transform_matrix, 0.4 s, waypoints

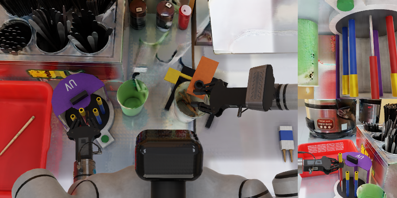R 260 -86 293, 18 81 -55, 98 -22 0, 25. L 254 217 169, 98 8 -18, -8 100 1, 11. Camera -62 38 1220, 33 0 -95, -1 -100 0
right matrix: 0.122 0.975 0.184 0.260 0.539 -0.221 0.813 -0.086 0.834 0.001 -0.552 0.293; gripper: 0.025
left matrix: -0.180 -0.085 0.980 0.254 -0.009 0.996 0.084 0.217 -0.984 0.006 -0.181 0.169; gripper: 0.011

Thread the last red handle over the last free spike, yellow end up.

right matrix: 0.121 0.975 0.185 0.260 0.539 -0.221 0.813 -0.086 0.834 0.002 -0.552 0.293; gripper: 0.026
left matrix: -0.178 -0.086 0.980 0.255 -0.010 0.996 0.085 0.217 -0.984 0.005 -0.178 0.162; gripper: 0.000
